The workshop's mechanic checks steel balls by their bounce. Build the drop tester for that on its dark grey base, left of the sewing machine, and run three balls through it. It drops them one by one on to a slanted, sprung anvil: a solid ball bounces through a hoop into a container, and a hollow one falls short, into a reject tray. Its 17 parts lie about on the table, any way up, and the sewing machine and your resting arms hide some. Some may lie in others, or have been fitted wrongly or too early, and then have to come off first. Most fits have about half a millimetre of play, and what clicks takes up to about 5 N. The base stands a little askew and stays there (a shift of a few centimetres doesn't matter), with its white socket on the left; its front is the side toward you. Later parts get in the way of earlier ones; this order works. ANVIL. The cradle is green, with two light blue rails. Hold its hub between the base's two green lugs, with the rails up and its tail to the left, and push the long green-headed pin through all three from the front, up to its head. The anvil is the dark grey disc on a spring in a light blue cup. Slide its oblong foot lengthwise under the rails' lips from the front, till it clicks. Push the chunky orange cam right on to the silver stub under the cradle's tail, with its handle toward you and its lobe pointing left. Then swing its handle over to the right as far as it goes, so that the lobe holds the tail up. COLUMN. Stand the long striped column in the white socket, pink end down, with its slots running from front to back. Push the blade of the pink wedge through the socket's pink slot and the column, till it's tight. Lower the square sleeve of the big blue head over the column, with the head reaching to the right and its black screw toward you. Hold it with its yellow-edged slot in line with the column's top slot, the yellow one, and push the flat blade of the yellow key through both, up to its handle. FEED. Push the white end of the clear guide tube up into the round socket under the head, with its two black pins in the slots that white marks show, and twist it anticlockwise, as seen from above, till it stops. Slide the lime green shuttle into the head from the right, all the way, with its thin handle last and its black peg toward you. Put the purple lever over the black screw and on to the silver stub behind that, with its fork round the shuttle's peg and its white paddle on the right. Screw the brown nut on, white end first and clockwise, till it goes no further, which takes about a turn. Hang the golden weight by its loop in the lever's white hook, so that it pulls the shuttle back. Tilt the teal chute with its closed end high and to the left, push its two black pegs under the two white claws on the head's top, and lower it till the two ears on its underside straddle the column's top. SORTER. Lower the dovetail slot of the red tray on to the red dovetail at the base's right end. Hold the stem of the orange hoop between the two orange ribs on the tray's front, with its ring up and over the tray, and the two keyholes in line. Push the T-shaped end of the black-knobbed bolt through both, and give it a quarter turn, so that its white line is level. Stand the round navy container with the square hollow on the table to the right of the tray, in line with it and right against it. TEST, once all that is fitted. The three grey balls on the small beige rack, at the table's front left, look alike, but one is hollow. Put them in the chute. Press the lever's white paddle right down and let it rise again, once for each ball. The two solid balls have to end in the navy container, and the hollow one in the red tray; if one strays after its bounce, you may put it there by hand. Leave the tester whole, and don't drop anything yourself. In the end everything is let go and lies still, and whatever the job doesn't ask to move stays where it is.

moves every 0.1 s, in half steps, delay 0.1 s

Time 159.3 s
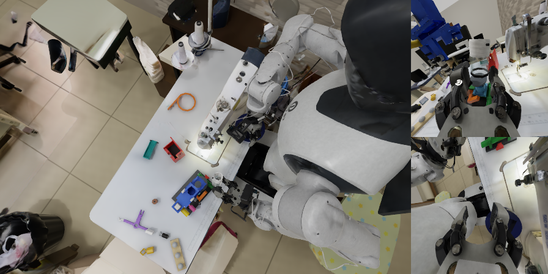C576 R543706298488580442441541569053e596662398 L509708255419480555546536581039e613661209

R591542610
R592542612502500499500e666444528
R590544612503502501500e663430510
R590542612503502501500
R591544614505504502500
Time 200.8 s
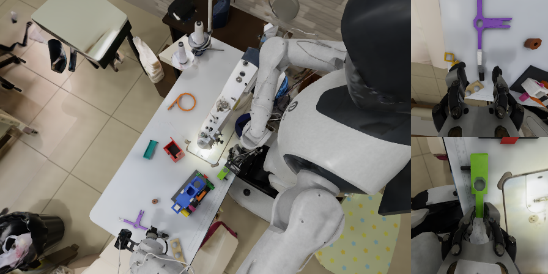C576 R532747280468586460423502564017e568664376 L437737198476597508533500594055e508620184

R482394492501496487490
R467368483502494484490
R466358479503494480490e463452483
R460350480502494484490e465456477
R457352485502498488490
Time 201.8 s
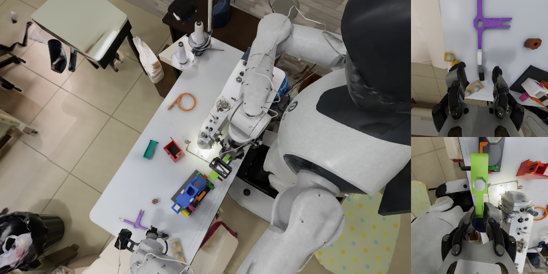C576 R518684278485594470423508564017e554635370 L437737198476597508533500594055e508620184

R468424502509506507490e492402480
R468464496509504505490
R473492485
R487504488
R497502497e500480496
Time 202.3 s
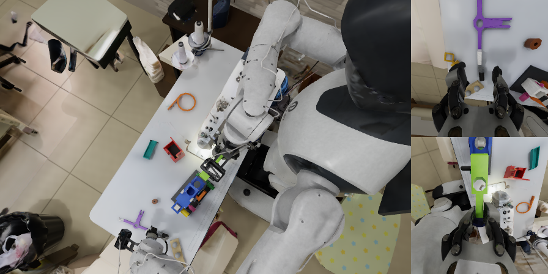C576 R512672277481595476425502566017e551620364 L437737198476597508533500594055e508620184

Re503480501
R497500503
hold
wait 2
R497504499499500503490
R494506496
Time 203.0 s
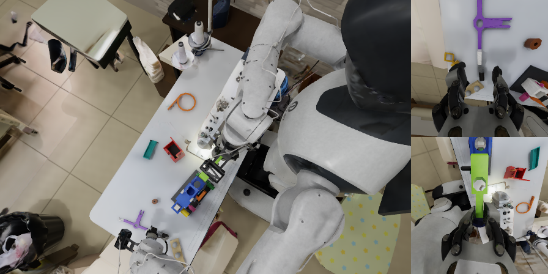C576 R511673276480595476425501566017e551618364 L437737198476597508533500594055e508620184

R494508496499500503490e502480499
R493510494e504474499
R492508497500500504490
R493508492497500503490
R498506494
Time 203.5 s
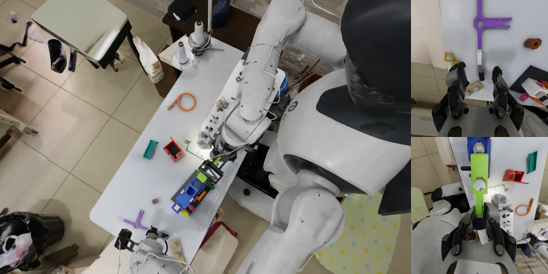C576 R510674275478594474425501566017e552615364 L437737198476597508533500594055e508620184

R498506494498500501490e502490499
R494506491497500503490e502488499
R493506494
R495506493497500503490
R494506490495500504490
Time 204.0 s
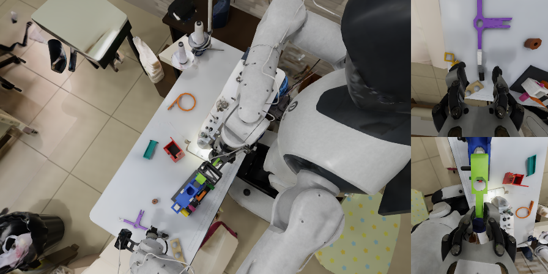C576 R508676273476593472425501566017e552615364 L437737198476597508533500594055e508620184

R497506493
R496506495496500501490
R494508491495500504490
R495510493495500504490
R495510493495500504490
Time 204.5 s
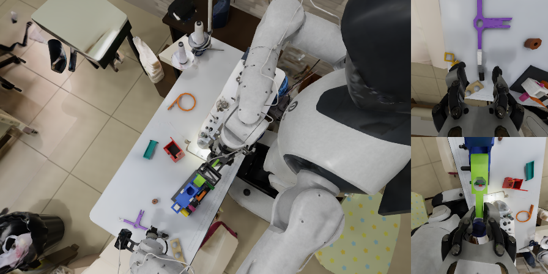C576 R507677272473591469425501566017e552616364 L437737198476597508533500594055e508620184

R493508494493500505490
R495508493493500505490
R499506496
hold
hold
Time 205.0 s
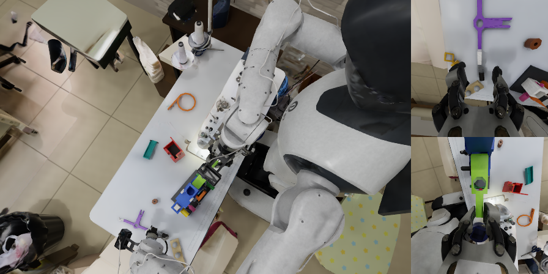C576 R506678270470589464425501566017e552619365 L437737198476597508533500594055e508620184

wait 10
R497502499499500503490
R497504497
R499504498497500503490
R499504496
R499504496496500501490
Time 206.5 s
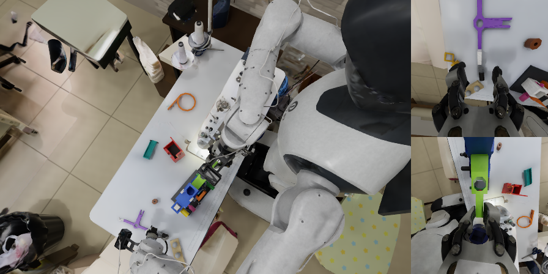C576 R505679269468587463425500566017e552620366 L437737198476597508533500594055e508620184

R497504497
R497504497497500503490
R497504497
R499504496
R496502495498500501490
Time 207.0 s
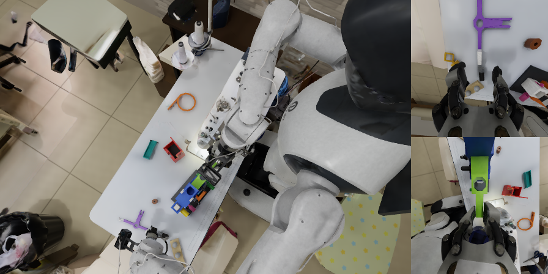C576 R504680269466586461425500566017e552621366 L437737198476597508533500594055e508620184

R495502493496500501490
R494502491
R498502494
hold
hold
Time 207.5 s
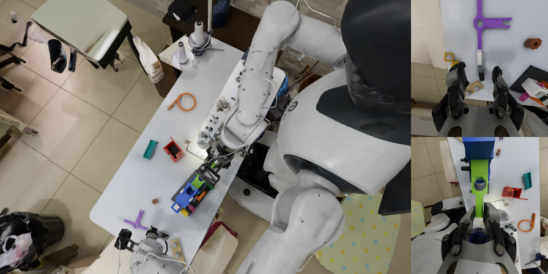C576 R503680268466585460425501566017e552622366 L437737198476597508533500594055e508620184

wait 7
R495500498
R491500493498500501490
R493502494
R493500494
R493500492
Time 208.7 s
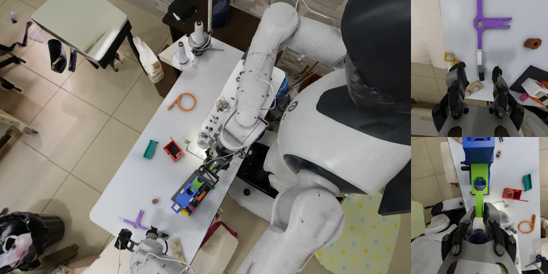C576 R502681266465584459425501566017e551623365 L437737198476597508533500594055e508620184

R490500491
R490500491
R493500492
R492500490
R492500490
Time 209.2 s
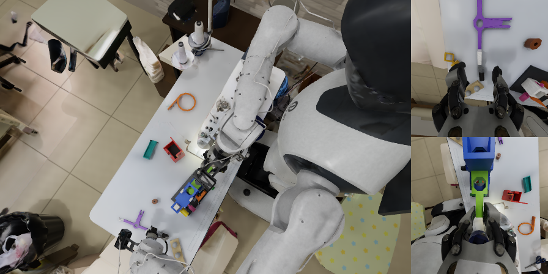C576 R500681264465584459425501566017e551623363 L437737198476597508533500594055e508620184

R492500490
R492498490
R492498490
R494500496
R493500494
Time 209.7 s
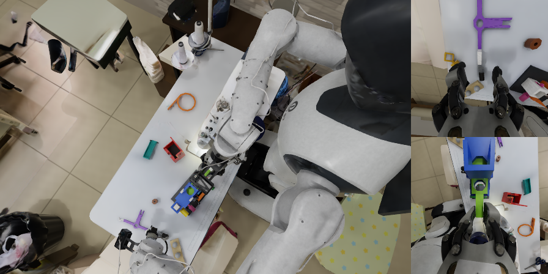C576 R498681262465584459425501566017e550623360 L437737198476597508533500594055e508620184

R493500492
R492498490
R492498490
R492500490e497512488
R495500493e498514494
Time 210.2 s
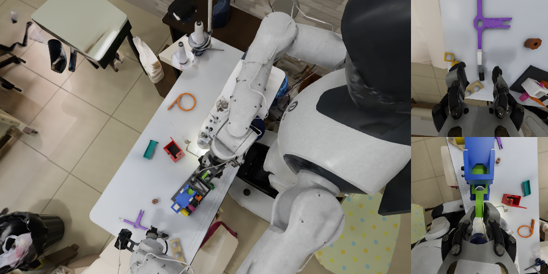C576 R496680260465584459425501566017e549623357 L437737198476597508533500594055e508620184

R495498493
R493498492
R492498490
R492498490
R493498492
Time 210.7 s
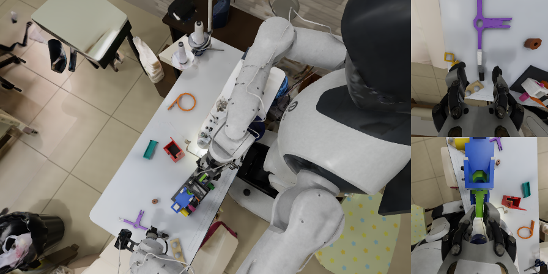C576 R494681258465584459425501566017e548625354 L437737198476597508533500594055e508620184

R493498492
R493498492
R493498492
R496498495
hold
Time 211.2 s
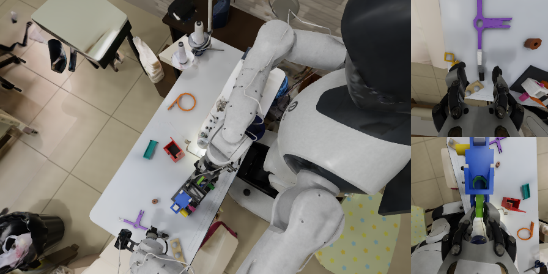C576 R493680256465584459425501566017e548625352 L437737198476597508533500594055e508620184

hold
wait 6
R500500500498502501516
R500500500498502501516
R501500502500500500513
hold
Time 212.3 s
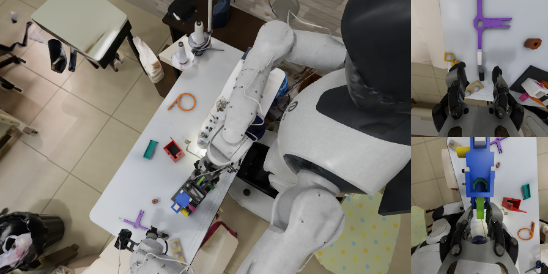C576 R493680255465584459425502566030e548625352 L437737198476597508533500594055e508620184

hold
hold
hold
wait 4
R516494517495500504500
R530490533490500508500
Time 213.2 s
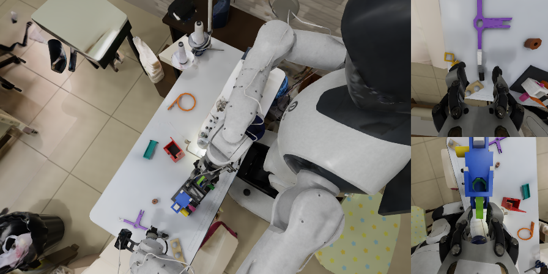C576 R493680256465584459425501567031e548625352 L437737198476597508533500594055e508620184

R529490557495502504500
R523492573504506499500
R490496599520518485500
R466500615533524474500e501464497
R443500626539530469500e495458472
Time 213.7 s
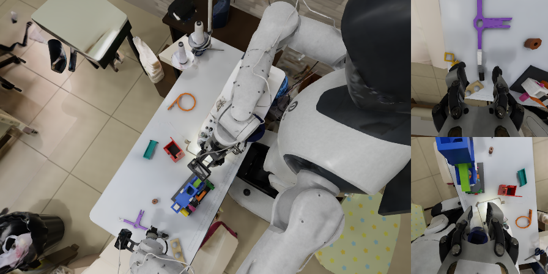C576 R496679275466588468431500573031e552622365 L437737198476597508533500594055e508620184

R440504625541532468500
R442514624535526480500
R446524623525520488500
R461548623516512496500
R469568622508508503500e516508550
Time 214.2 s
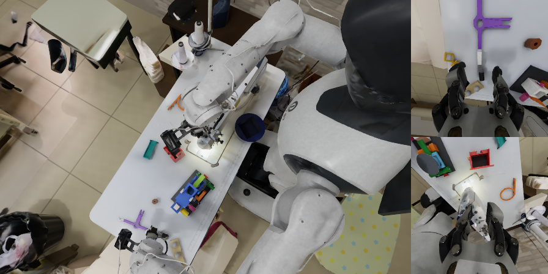C576 R483683307481598500447490584031e551616361 L437737198476597508533500594055e508620184

R482588621503504503500e519518559
R488590621505504502500
R490596614502506506500
R490600610501506508500
R492602609498508512500
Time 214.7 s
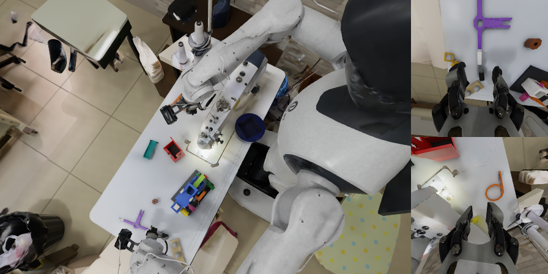C576 R477703336475597504452484586031e556623375 L437737198476597508533500594055e508620184

R494602608494508513500
R495604605493510516500
R493606606494512517500e544578545
R497598594494510517500e542576535
R500588580491510516500
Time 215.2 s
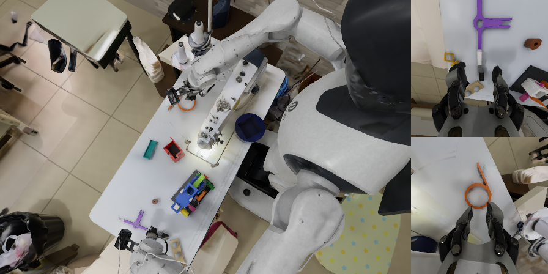C576 R473727363460592503462480590031e564636387 L437737198476597508533500594055e508620184

R499562556496508510500
R501544540498506505500
R500520515
R502510506
hold
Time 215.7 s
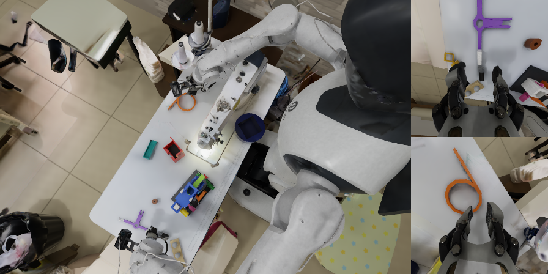C576 R473738374454589502468481593031e569645389 L437737198476597508533500594055e508620184

hold
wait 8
L496520500500500500475
L492540501499500498475
L493548499497502497483
L495546498
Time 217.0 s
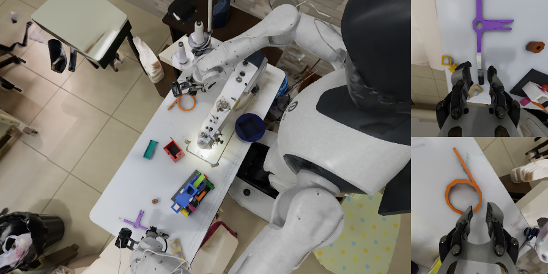C576 R473739374454589502468481593031e569645389 L436741198476597509532500595032e505622188

L495538498
L496534500
L496518500
L500508500
hold
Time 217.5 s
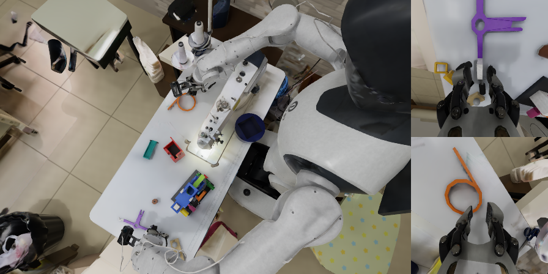C576 R473739374454589502468481593031e569645389 L435749198477597507533501594030e500626194

hold
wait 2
L499500503501500502470
L498500501500500500470
L500500500500500500482
L499500498500500500490
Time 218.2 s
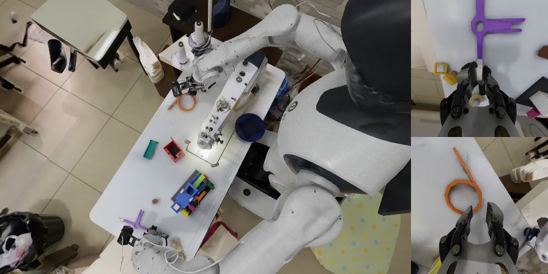C576 R473739374454589502468481593031e569645389 L435749198477597508533501594011e500626193

L502500499500500500490
L502500499500500500490
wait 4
L500478500
L500456500
L517442510513490501491
L537442522525482503491
L567450527540472503491
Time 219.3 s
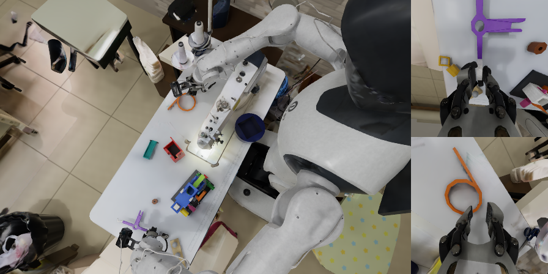C576 R473739374454589502468481593031e569645389 L437742199477597509531498595011e504622188

L582452538549468504491
L594454540554464506491
L590448548555462508491
L593448544555460508491e651514459
L595448544553460509491e642500478
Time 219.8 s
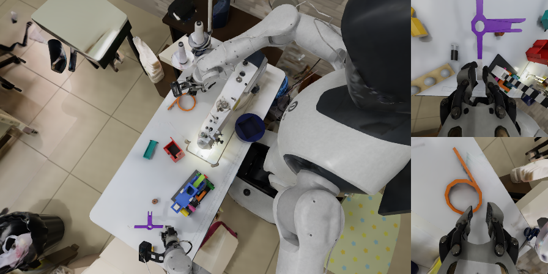C576 R473739374454589502468481593031e569645389 L460729208464583542501455590011e543628166

L604454534550462506491
L605454536552462505491
L603450541552462505491
L603450541552462505491
L602446545553462504491
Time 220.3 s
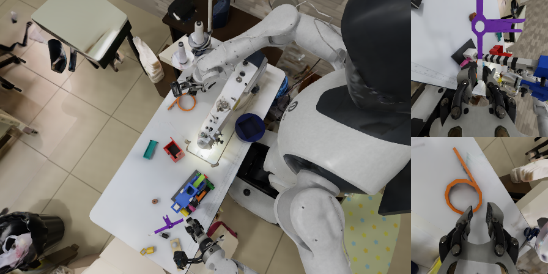C576 R473739374454589502468481593031e569645389 L484715218441556559480420556011e578628167

L603444547553462504491e611474550
L593438555554464506491e597472554
L589436561554466506491
L569438565550468506491
L553442563544470508491
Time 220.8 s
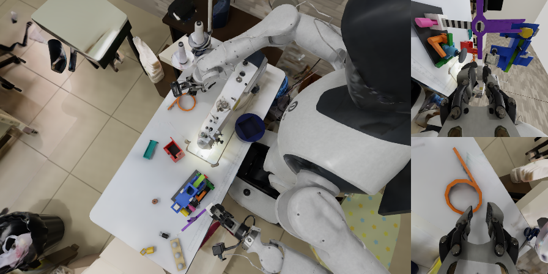C576 R473739374454589502468481593031e569645389 L507699232420522556477403506011e604624180

L530454555533478508491
L514466546526484505491
L494480535514492503491
L484492526505496502491e516526524
L488498513e511518517
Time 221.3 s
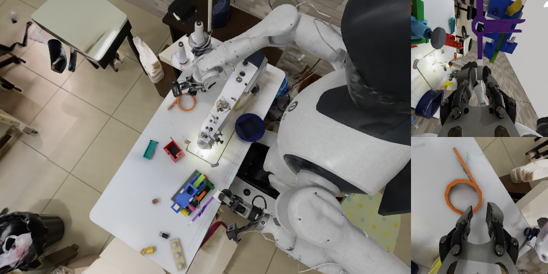C576 R473739374454589502468481593031e569645389 L511690244412507547482403481011e614626190

L493496505
hold
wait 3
L497500503
L492500507
L491500510
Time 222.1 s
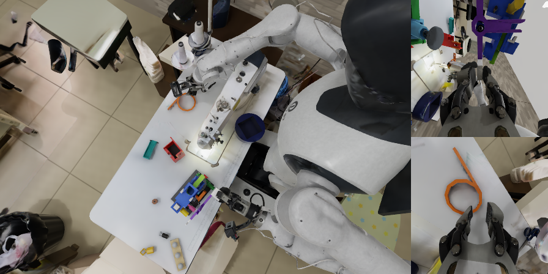C576 R473739374454589502468481593031e569645389 L510690245412506546483403481011e615629192

L491498510498498501491
L490498508
L490498508
L492500507
L492498507
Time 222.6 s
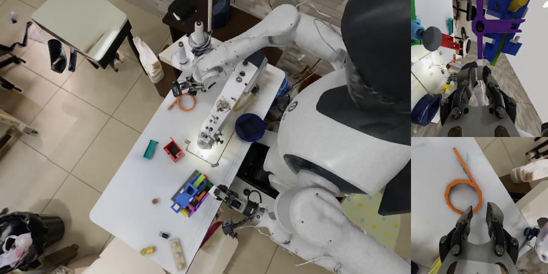C576 R473739374454589502468481593031e569645389 L507690247411507546483403481011e616631193

L494498507
L496498506
L495500504
L493500505
L493500505
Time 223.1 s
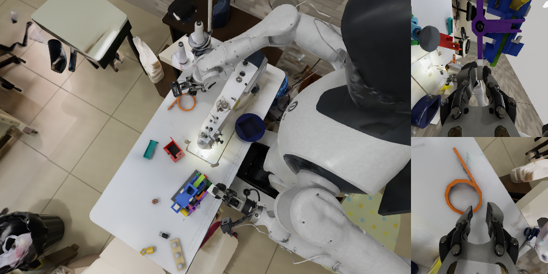C576 R473739374454589502468481593031e569645389 L506690249411507546483403481011e615633193

L495500504
hold
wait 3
L499500503
L495500504
L493498505
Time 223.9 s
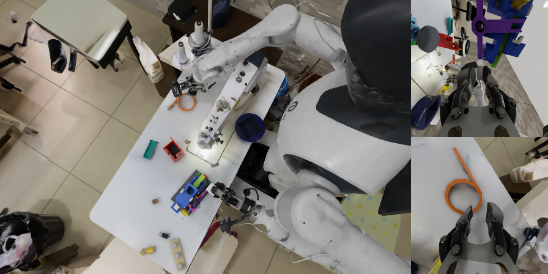C576 R473739374454589502468481593031e569645389 L505690249411507546483403481011e615634193

L494500507
L494500507
L493500505
L493500505
L494500507
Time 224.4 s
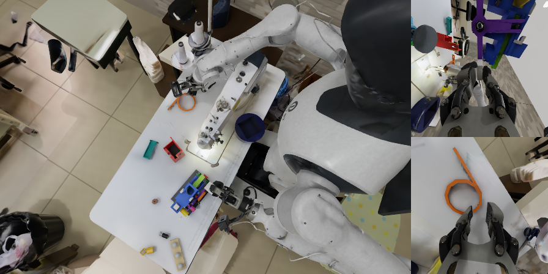C576 R473739374454589502468481593031e569645389 L504690251411506546483403481011e615636193

L494500507
L494500507
L497500503
hold
L502500499
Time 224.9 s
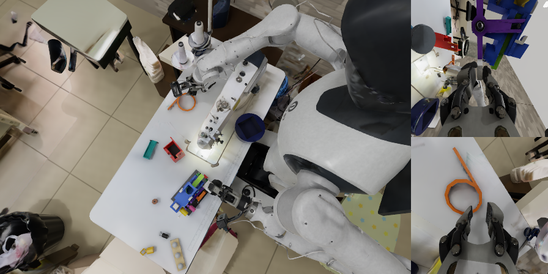C576 R473739374454589502468481593031e569645389 L502690252411506545484403481011e615638193

L505500496
L505500496
L503502497
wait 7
L505500496
L510500492
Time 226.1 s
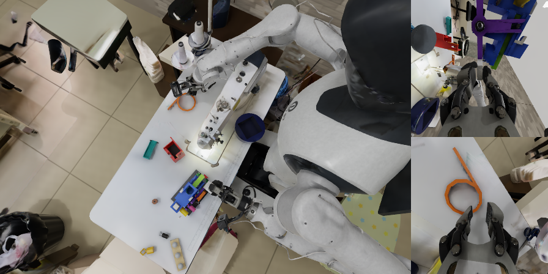C576 R473739374454589502468481593031e569645389 L503690251411506545484403481011e615637193

L506500493
hold
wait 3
L498500501
L497500503
L495500504503502501491
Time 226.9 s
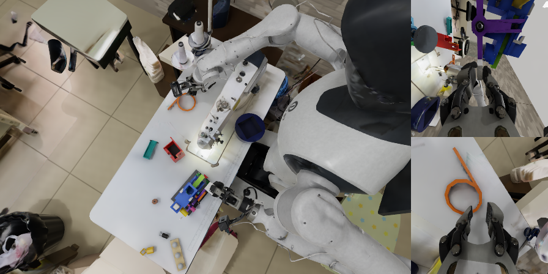C576 R473739374454589502468481593031e569645389 L504690250411506546483403481011e615636193

L495500504
L496500506
L494500507
L492498507
L493498509
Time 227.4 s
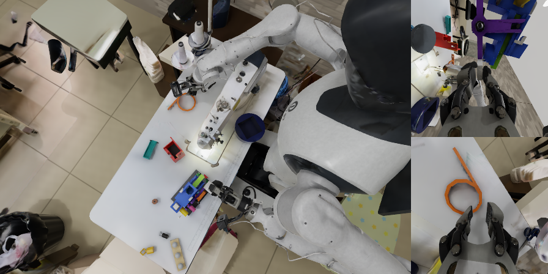C576 R473739374454589502468481593031e569645389 L503690251412506546484403481011e614637193

L496498506
L498498505
L500500500
L503500497
L503500497
hold
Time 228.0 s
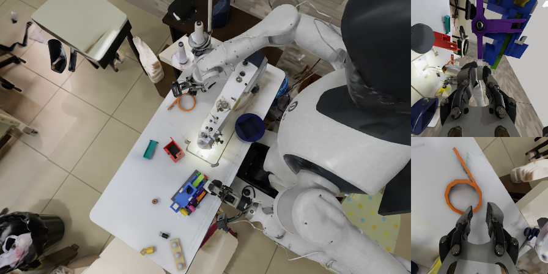C576 R473739374454589502468481593031e569645389 L502690252412505546484403480011e614638193

hold
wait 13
L500500500500500500519
L500500500500500500519
L500500500500500500515
hold
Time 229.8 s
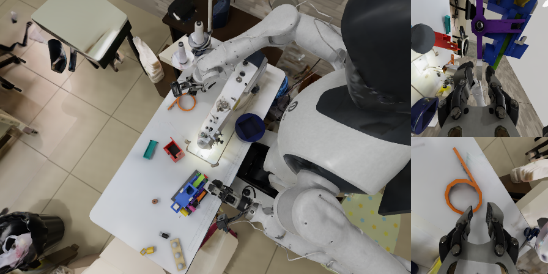C576 R473739374454589502468481593031e569645389 L503690251412505546484403480026e614638193

hold
hold
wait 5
L521500487500500500514
L542498477500500500514
L539514457497504493509
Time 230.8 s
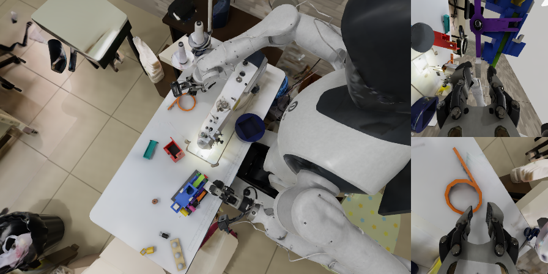C576 R473739374454589502468481593031e569645389 L505689250412504547485403480036e614635191

L524526443497510486500
L490544431492520480500
L461560423489526472500
L426568428484528465500
L407576434479526459500
